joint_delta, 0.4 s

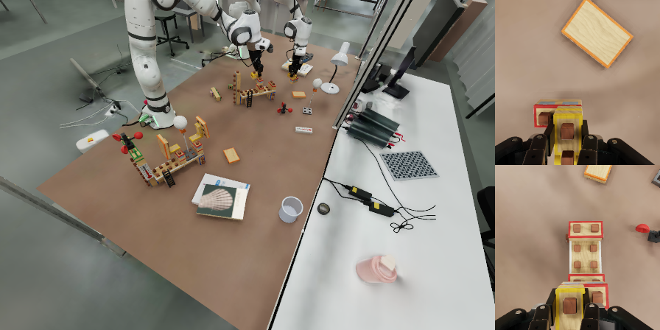R joints 52 13 0 -119 1 147 0, 392 -13 191, 17 21 -96, 79 -61 1, 32. L joints -42 25 17 -114 -8 136 4, 557 278 96, 0 0 -100, -40 -92 0, 32. Camera 865 -1173 860, -23 55 -80, 89 46 6

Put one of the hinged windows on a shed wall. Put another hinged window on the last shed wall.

R499516496519501501501468 L500500500500500500500468
